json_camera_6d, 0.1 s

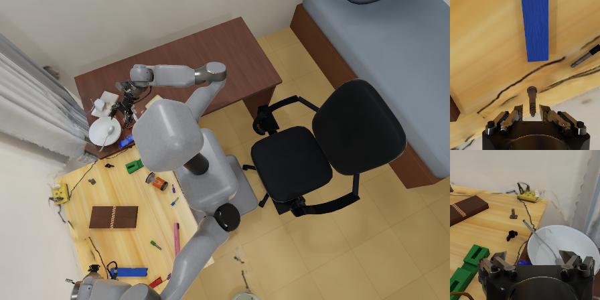R -558 -132 1131, -56 73 38, -72 -66 20, 88. L -615 560 1015, -49 21 84, -10 95 -30, 26. Camera 1188, 0 -31 -95
{"right": {"position": [-0.558, -0.132, 1.131], "rotation": [-0.399, 0.159, -0.903, -0.723, -0.660, 0.204], "gripper": 0.088}, "left": {"position": [-0.615, 0.560, 1.015], "rotation": [0.864, 0.232, 0.446, -0.102, 0.950, -0.295], "gripper": 0.026}}

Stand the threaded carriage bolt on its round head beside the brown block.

{"right": {"position": [-0.558, -0.132, 1.131], "rotation": [-0.399, 0.159, -0.903, -0.723, -0.660, 0.204], "gripper": 0.088}, "left": {"position": [-0.625, 0.565, 1.029], "rotation": [0.863, 0.234, 0.447, -0.103, 0.949, -0.299], "gripper": 0.026}}
